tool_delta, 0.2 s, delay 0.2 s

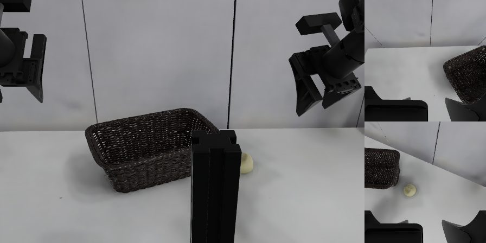R 275 279 650, -32 74 59, 87 -1 49, 73. L -301 231 586, 0 68 74, 100 0 0, 74. Camera 472, 0 43 90, 100 0 0

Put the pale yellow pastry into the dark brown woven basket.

R507487581550498443500
